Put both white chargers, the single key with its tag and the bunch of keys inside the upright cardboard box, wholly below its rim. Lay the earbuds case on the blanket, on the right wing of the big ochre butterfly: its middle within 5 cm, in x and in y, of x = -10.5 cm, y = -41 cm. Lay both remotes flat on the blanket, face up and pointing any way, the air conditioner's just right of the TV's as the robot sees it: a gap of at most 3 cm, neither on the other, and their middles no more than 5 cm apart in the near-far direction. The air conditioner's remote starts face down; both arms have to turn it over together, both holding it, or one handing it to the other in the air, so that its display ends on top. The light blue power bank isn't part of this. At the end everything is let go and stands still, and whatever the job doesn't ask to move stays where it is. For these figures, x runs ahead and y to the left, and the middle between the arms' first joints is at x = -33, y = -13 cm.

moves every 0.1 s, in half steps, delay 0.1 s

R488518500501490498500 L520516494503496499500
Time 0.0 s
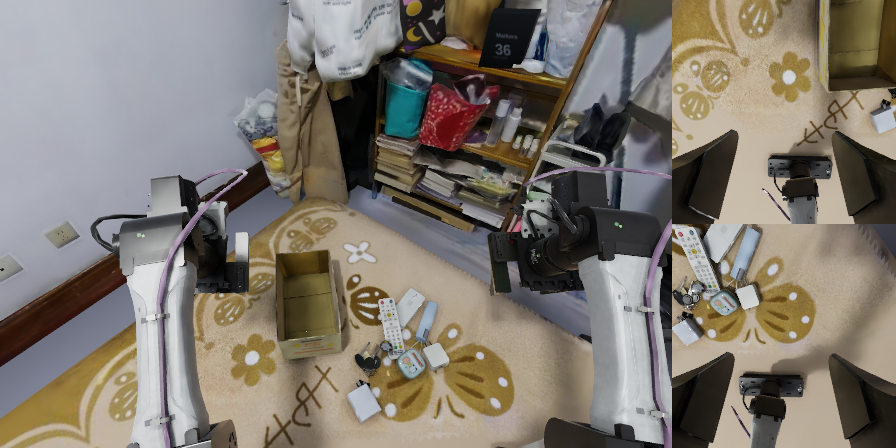C546 R580638340497589545600502502087 L443637340498587548600501503087

R476534501504478498500 L539534487504492498500
R467546500507468497500 L558546480507488497500
R459536505514460497500 L562534481516482498500
R457524511520460499500 L555524488521478497500
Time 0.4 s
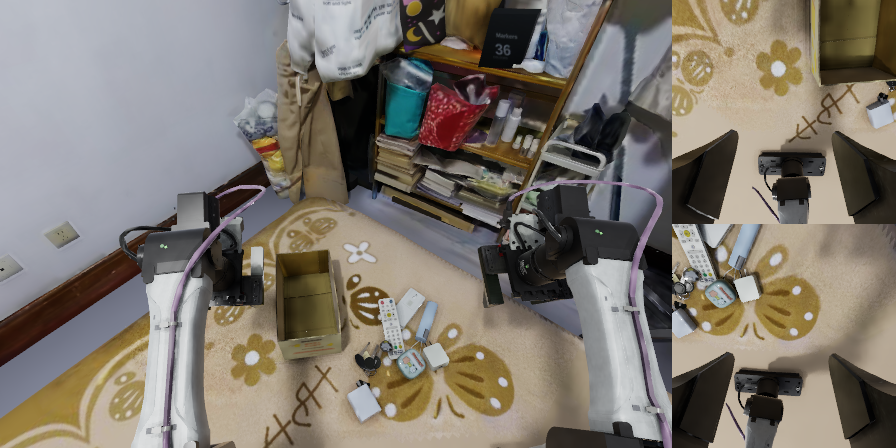C546 R577648338494592540599502511087 L452647336499590544600499503087

R455524514520458499500 L553526491523476498500
R453528515520458499500 L553532496521474497500
R454528513520458499500 L553534496519474496500
R454530513519458500500 L550534496519472496494
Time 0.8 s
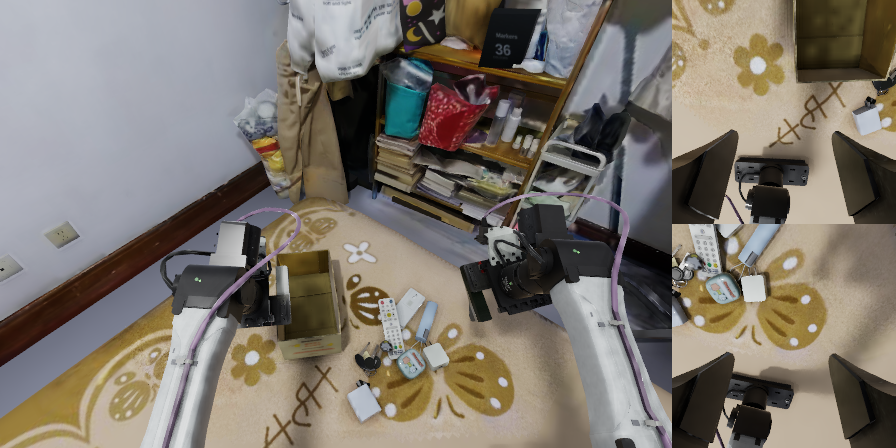C546 R572656338487591540596501529087 L463655332498588548600498508087

R455528514520456499500 L550534496522470495494
R455526514519458500500 L550532496520472494500
R454528513519456500500 L550532496520470494500
R451530514521456501500 L552532498520470494500
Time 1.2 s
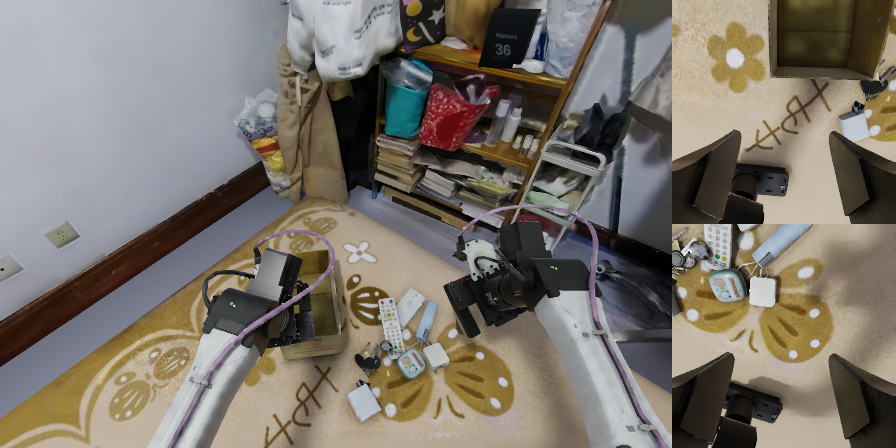C546 R567664338481590540589499546087 L473664329495586551599497515082

R452528512521458501500 L550532496520470494500
R451528514518456502500 L551534495522470492500
R453528515519456503500 L550534496522468492500
R453528515518458502500 L550534496522470492500
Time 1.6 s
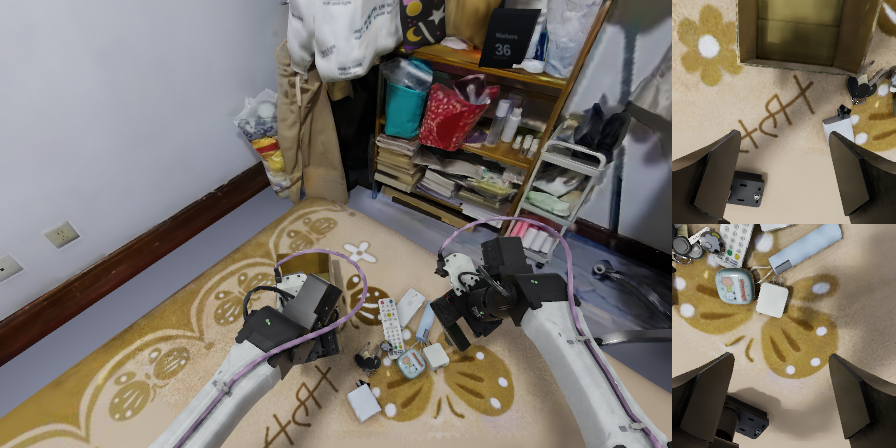C546 R561672338474589538579497561087 L483672325492584554597495522082

R450532511518456502500 L550536499520470491495
R449530512518456502500 L553544499518470495495
R449528512518458502500 L552546498517470496500
R449530512517456504500 L553546496518470495500
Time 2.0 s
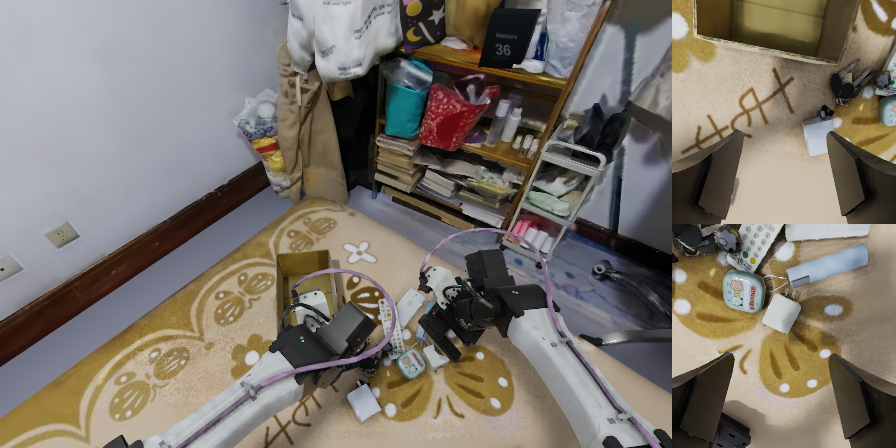C546 R556680338468588535566494575087 L493680323489581558595492529077

R449534512517456504500 L551546495519470493500
R450538511514458504500 L548544495518472495500
R450542511512458503500 L548544495516472494500
R452538512512460503500 L544542498515474495500
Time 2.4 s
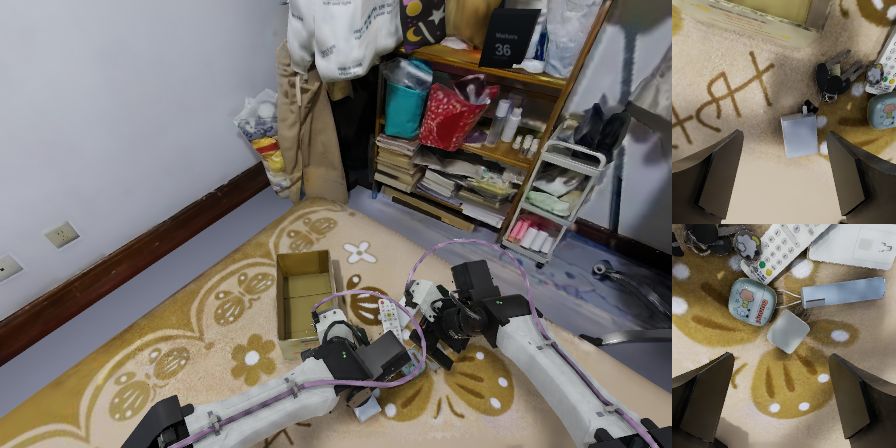C546 R550687338463587532552491585087 L503688320486579560592489537077

R455532511512462503500 L537536498515476495500
R460524510511466505500 L531528501517480496500
R467514510508474505500 L518512505514484497500
R470512507507478504495 L515506507513486499495
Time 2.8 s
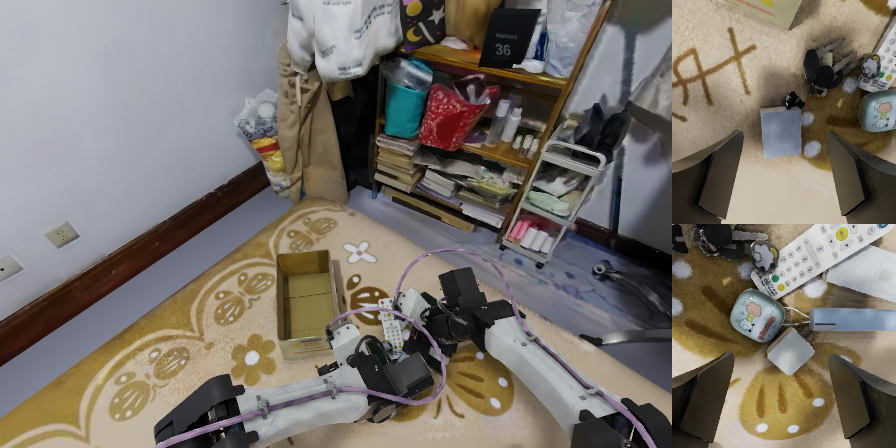C546 R547692339459587529541489591087 L509695318483578561589485543077

R470512502507480504495 L511504505512488500495
R471514500504480505500 L514504504511492502500
R475514498504482505500 L516502505511492502500
R476512501504482505500 L515496507512494500500
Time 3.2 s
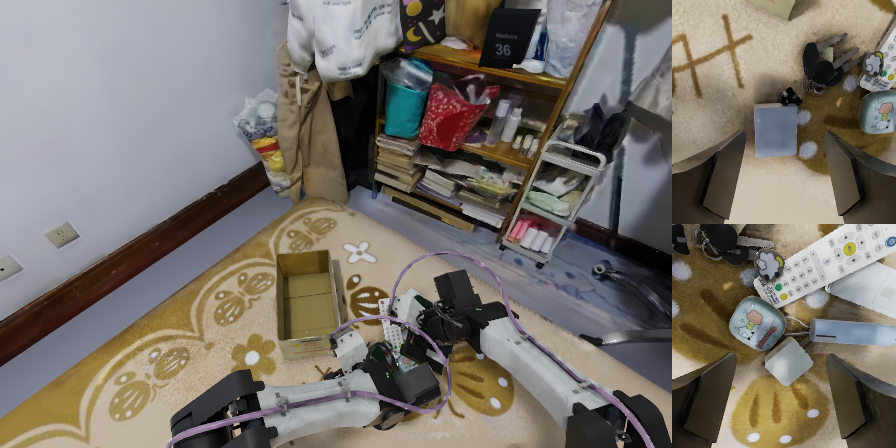C546 R545694339458586528535487593083 L511698317481577561587484547073

R475512498504482505500 L516494508512494500500
R472510499502482504500 L516494508512494500500
R475510498501484506500 L515494510511494502500
R478506498501488506500 L511490509509496501500
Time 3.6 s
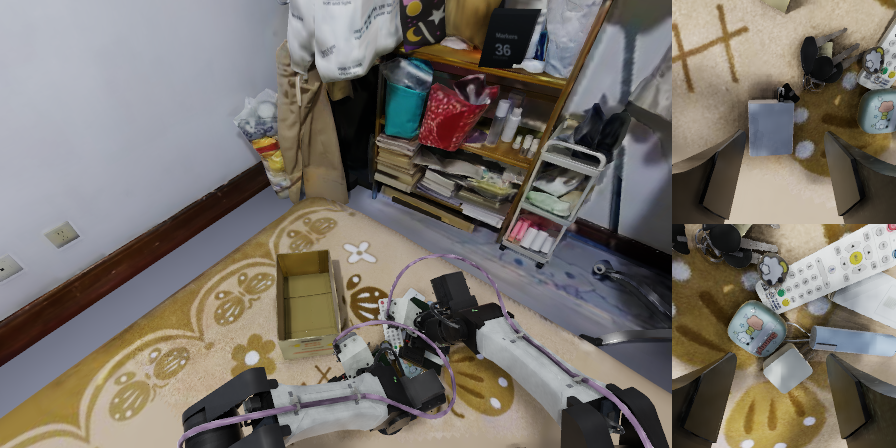C546 R544696340457586527530486594083 L513700316480576562586483548073

R482502498501490506500 L507486512509498501500
R483502496501490506500 L503484509509498501500
R484502495501490506500 L503484509508498503500
R484502495500492504500 L501484510508498503500
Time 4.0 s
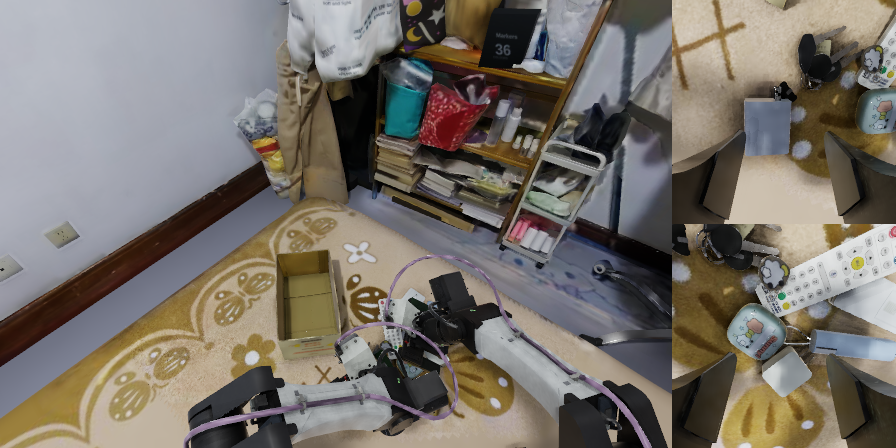C546 R543697340456586527529485595083 L514700317480576562585482549073

R486500496500494504500 L501484510508500503500
R489500498 L497488508507500504500
R496498500 L495492504504500505500
L494496501
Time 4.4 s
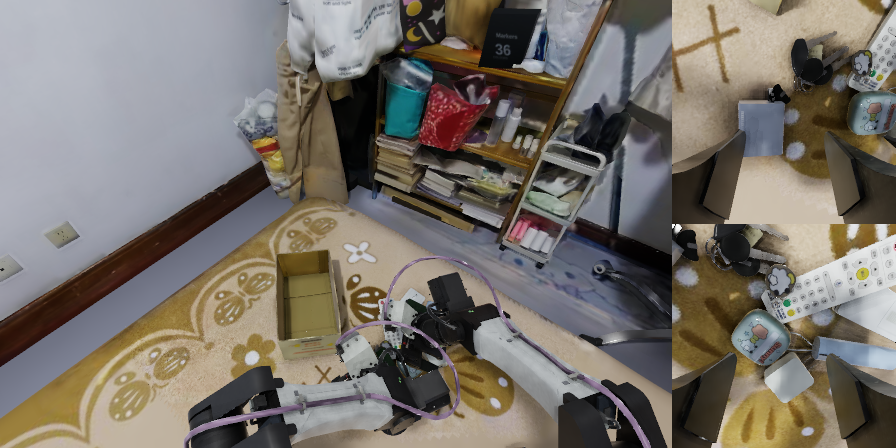C546 R541697339453585525526486595083 L516698318481574565585479549073

L491500499
L491502496498500506500
L493504496
L495502497
